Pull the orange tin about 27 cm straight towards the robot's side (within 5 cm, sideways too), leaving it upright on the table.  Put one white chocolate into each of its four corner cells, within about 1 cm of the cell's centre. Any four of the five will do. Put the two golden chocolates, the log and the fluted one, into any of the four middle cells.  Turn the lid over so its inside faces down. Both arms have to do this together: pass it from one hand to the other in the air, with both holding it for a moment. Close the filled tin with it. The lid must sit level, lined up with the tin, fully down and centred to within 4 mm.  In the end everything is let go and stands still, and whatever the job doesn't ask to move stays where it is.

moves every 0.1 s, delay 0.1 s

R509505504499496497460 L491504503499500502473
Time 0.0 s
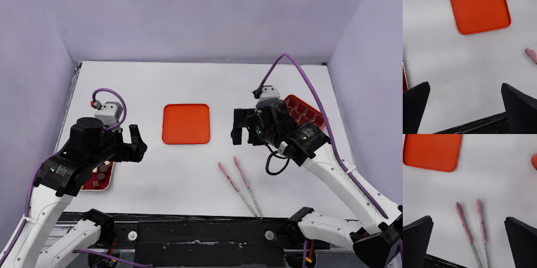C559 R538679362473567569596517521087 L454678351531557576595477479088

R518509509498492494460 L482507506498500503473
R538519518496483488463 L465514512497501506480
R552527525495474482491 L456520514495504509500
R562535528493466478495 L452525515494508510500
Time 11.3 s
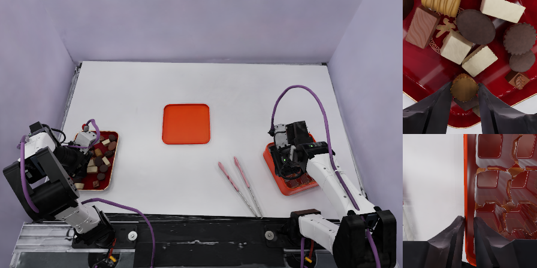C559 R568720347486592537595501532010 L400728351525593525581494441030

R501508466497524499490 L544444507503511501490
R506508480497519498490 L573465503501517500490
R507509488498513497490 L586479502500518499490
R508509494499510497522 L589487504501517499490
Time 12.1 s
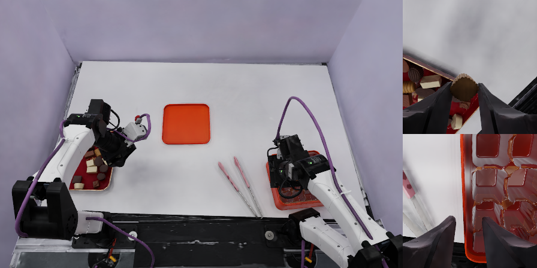C559 R566720338494592538599502511031 L442713353532594514548496412030

R506492495499503498500 L590494519505513498490
R506479496499503498500 L593488525508514497490
R505466499501503498500 L596486526509514495490
R505459501502503499500 L595487524508515495490
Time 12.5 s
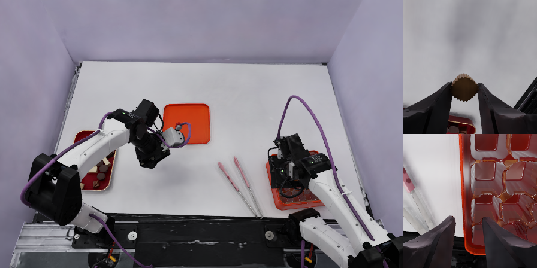C559 R567717337494593536599502511032 L468716354532595504528494404030

R506460498500503498500 L594489522507515495490
R506467495498503498500 L576498518506511495490
R506473494497502497500 L559506515505508495490
R507486494497502497500 L535515511505503495490
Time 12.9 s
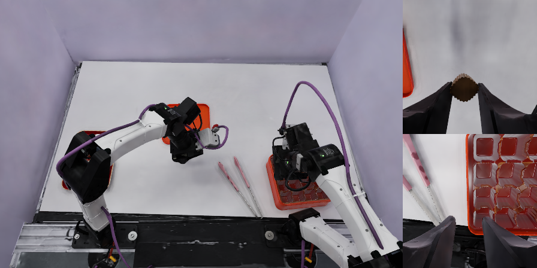C559 R566703338493591540599503511032 L493717358533594499509496401030

R507496494497503497500 L524519511505500495490
R506501495498503498500 L519519512506499494490
R506501498500502498500 L515523508505499495490
R505500500 L513522507504499496490
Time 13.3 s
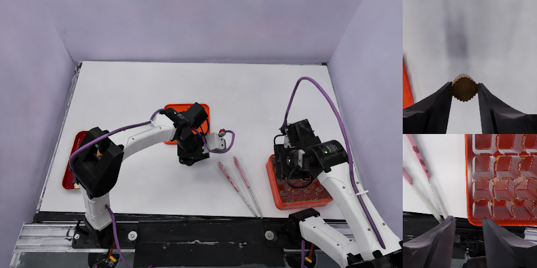C559 R567700337494593537599502511032 L497724359534594499507497400030

R505500501501502499500 L513518507504499496490
R504500501 L514508507504499495490
R504500502 L514501507504499495490
R504500502 L513498506504499496490
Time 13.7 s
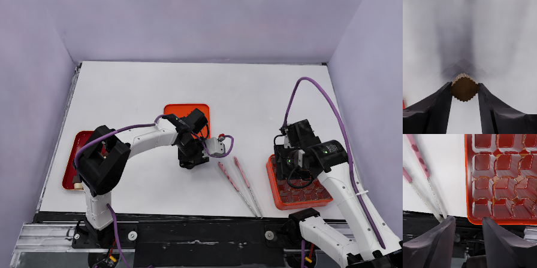C559 R567700336494593537599502511032 L497731359534594500507497400030

R504500502 L512497505503499496490
R503500502 L511497503503499497490
R503500502 L510497503502499497490
R503500502 L510497503502499497490
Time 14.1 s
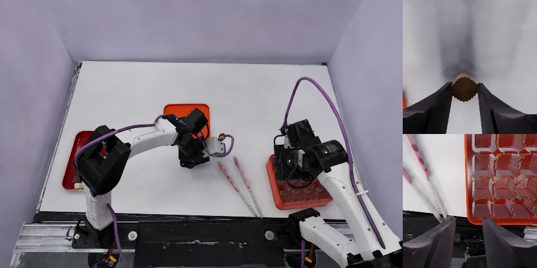C559 R567700336494593537599502511032 L498731360535594501507498400030

R504500502 L510497503502499497490
R504500502 L510497503502499497490
R503500502 L510497503502499497490
R503500502 L509497503502499497490
R503500502 L508498502502499497490
R503500502 L505498502
R503500502 L503499502
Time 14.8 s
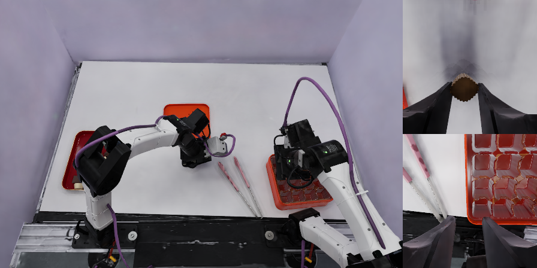C559 R567700336494593537599502511032 L500730360537593502508499400030

R503500502
R503500502
R503500501
R502500501
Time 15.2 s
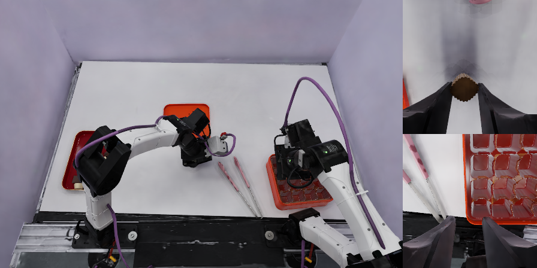C559 R568700337495593537600501510032 L500730361537593503508500400030

R501501501
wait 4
L501501500500500500490
L501504500499500501490
L501505500
L501506500
L501505500
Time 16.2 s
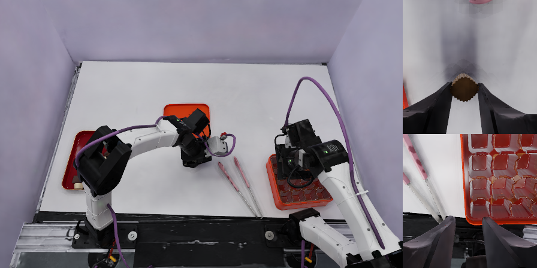C559 R568700337496593537600501509032 L500731361537593503508500400030

L501504501
L501503501500501500517
L501503500500501501517
L501503500499501501515
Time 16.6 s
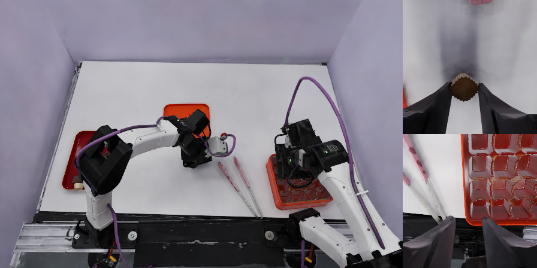C559 R568700337495593537600501509032 L500731361537593503509500400038

L500503500
L500503500
hold
hold
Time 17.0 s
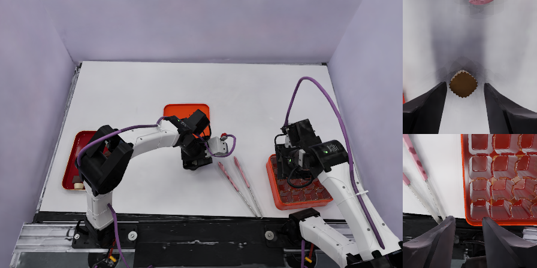C559 R568700337495593537600501509032 L500732361537593502508499400045

hold
hold
L501489501
L501477501
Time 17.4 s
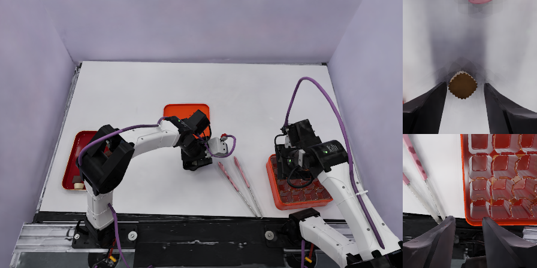C559 R568701337496593537600501509032 L500733360536593502508499400045

L498458501501499499500
L495443501501497499500
R490501503500497499526 L472443499502487498500
R480502506500493499526 L451446498503477498500
